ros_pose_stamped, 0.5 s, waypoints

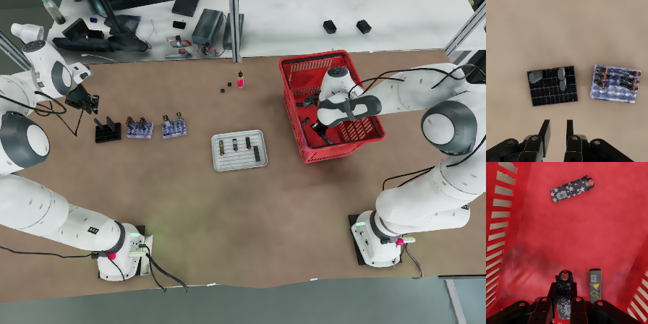R 431 -364 94, -12 -8 -99, 45 -89 2, 19. L 522 644 213, 0 0 -100, 2 -100 0, 22. Camera -175 15 1166, 41 -1 -91, -5 -100 -1
right_pose: {position: {x: 0.4313, y: -0.3640, z: 0.0944}, orientation: {x: 0.970, y: 0.230, z: -0.066, w: 0.026}}
right_gripper: {position: 0.0189}
left_pose: {position: {x: 0.5221, y: 0.6438, z: 0.2130}, orientation: {x: 1.000, y: 0.012, z: -0.001, w: 0.000}}
left_gripper: {position: 0.0219}

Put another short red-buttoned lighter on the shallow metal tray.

right_pose: {position: {x: 0.4183, y: -0.3683, z: 0.1161}, orientation: {x: 0.968, y: 0.238, z: -0.077, w: 0.018}}
right_gripper: {position: 0.0000}
left_pose: {position: {x: 0.5223, y: 0.6437, z: 0.2129}, orientation: {x: 1.000, y: 0.013, z: -0.001, w: 0.000}}
left_gripper: {position: 0.0217}
